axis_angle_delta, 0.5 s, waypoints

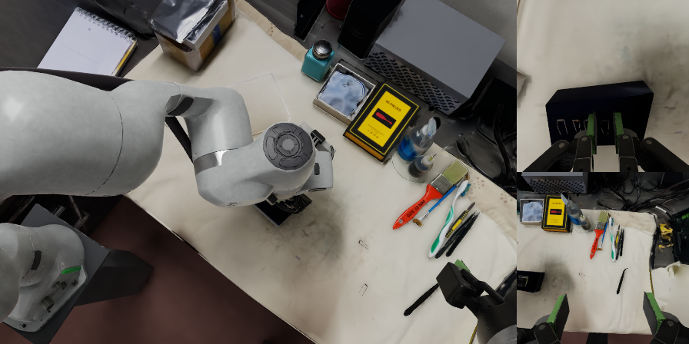R 352 -358 388, 47 0 -88, 1 -100 0, 87. L 366 -42 58, -1 0 -100, -18 -98 0, 22. Camera 212 -93 997, 18 11 -98, 52 -85 0

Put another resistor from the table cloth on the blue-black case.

right gripper: 8.7
left position: 0.2 -0.1 0.0; rotation: -0.12 -0.71 -0.70 0.8; gripper: 2.4
